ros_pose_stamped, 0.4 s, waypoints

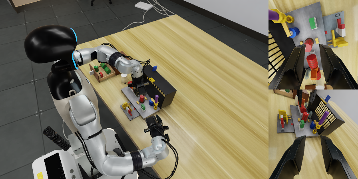R 266 -175 120, 44 84 -32, 87 -30 41, 27. L 291 -21 104, 8 -17 -98, -97 21 -12, 24. Camera -16 -480 790, 33 56 -76, 86 -51 0
right_pose: {position: {x: 0.2663, y: -0.1747, z: 0.1203}, orientation: {x: -0.585, y: -0.563, z: -0.553, w: 0.186}}
right_gripper: {position: 0.0271}
left_pose: {position: {x: 0.2914, y: -0.0215, z: 0.1037}, orientation: {x: 0.620, y: -0.779, z: 0.094, w: 0.024}}
left_gripper: {position: 0.0239}

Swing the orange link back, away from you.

right_pose: {position: {x: 0.2661, y: -0.1747, z: 0.1201}, orientation: {x: -0.585, y: -0.564, z: -0.552, w: 0.186}}
right_gripper: {position: 0.0274}
left_pose: {position: {x: 0.2857, y: 0.0209, z: 0.1100}, orientation: {x: 0.376, y: -0.919, z: 0.059, w: -0.102}}
left_gripper: {position: 0.0303}
